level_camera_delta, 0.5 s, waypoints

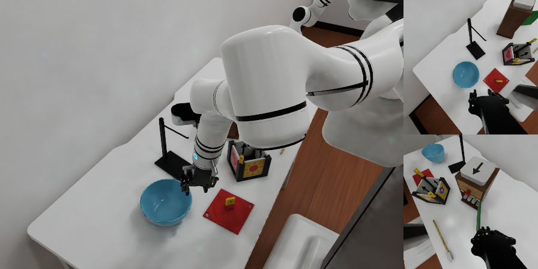R 242 698 982, -35 92 -16, -41 0 91, 11. L -4 613 460, -13 98 16, 96 9 26, 43. Camera 799, 1 68 73, 100 -1 0

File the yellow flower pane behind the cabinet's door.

R498500505501499500511 L500500500500500500501
